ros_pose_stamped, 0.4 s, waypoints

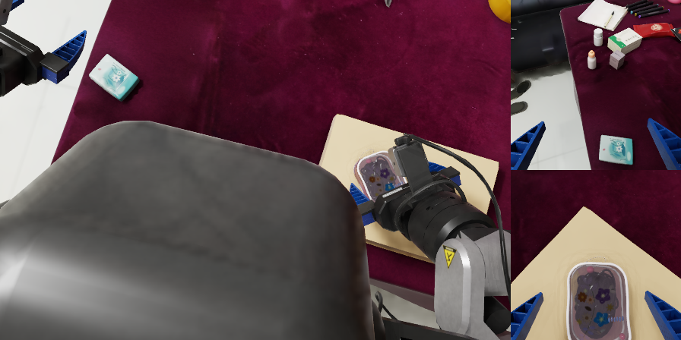R 268 -228 96, 45 33 -83, 60 -80 0, 102. L 342 317 238, 80 -21 -57, -26 -97 -1, 102. Camera 90 -53 949, 16 4 -99, 25 -97 0
right_pose: {position: {x: 0.2677, y: -0.2280, z: 0.0959}, orientation: {x: -0.908, y: -0.303, z: -0.276, w: 0.092}}
right_gripper: {position: 0.1022}
left_pose: {position: {x: 0.3418, y: 0.3168, z: 0.2384}, orientation: {x: 0.877, y: -0.119, z: 0.461, w: 0.056}}
left_gripper: {position: 0.1022}

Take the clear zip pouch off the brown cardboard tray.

right_pose: {position: {x: 0.2684, y: -0.2310, z: 0.0772}, orientation: {x: -0.907, y: -0.304, z: -0.277, w: 0.092}}
right_gripper: {position: 0.0918}
